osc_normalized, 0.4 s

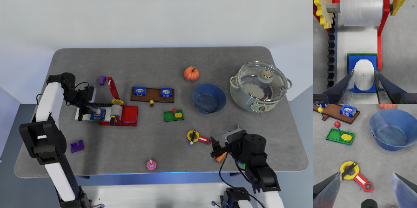R 236 -258 179, 72 26 -64, 34 -94 1, 65. L 404 283 98, -2 -41 -91, -100 5 0, 25. Camera -2 3 914, 47 -1 -88, -3 -100 0

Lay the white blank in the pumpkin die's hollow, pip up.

[0.000, 0.000, 0.000, 0.000, 0.000, 0.000, -0.48, 0.026, 0.005, -0.067, 0.000, 0.000, 0.000, 1.00]
